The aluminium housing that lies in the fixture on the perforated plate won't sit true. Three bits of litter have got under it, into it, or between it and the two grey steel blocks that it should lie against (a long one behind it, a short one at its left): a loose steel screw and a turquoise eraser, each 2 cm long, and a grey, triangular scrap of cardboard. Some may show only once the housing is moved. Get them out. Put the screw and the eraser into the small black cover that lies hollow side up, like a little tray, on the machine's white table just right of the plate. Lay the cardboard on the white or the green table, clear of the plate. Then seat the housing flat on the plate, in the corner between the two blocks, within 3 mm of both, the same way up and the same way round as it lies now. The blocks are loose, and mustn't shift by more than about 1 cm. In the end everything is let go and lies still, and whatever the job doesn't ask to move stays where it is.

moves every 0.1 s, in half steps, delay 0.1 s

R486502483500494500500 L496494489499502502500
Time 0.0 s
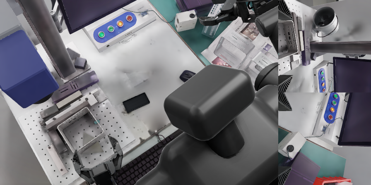C568 R564736441433560543555502583108e636707335 L459732306460527587591500542108e523677183

R473502463501490498500 L495488478497504501500
R450506431500480496492 L492484470497506503500e450452466
R434510408500474496492 L491482467496506505500e436444462
R425512395498470495488 L492482464494510504500
R422510392498468495491 L490480460492508503500
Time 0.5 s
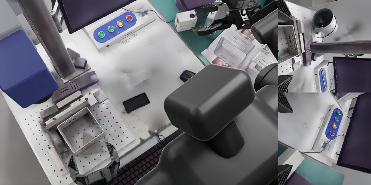C568 R551737424428562531540501592100e638706332 L456728299464529589593502537108e516667178

R423510390501468494489 L485478456489510504500
R423510390501468494492 L484476453489512504500e464418483
R423510390501468494489 L479476449486514507500e457410487
R422510392501468494492 L479478444481516507500
R420508391500468496489 L477478445478518505500
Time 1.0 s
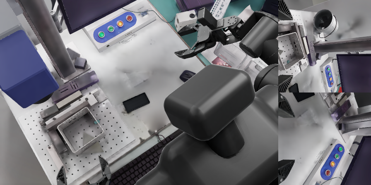C568 R531739396425566510513500599085e638705334 L452721287473537589596509526108e510648175

R421506394500468496492 L472480446475520506500
R421506394500468496489 L470486451473522507500
R421504394502466496492 L466490454468522507500e457422513
R419502393502466495489 L465496462464526506500e442424516
R421502394502468495492 L467504467461530504500
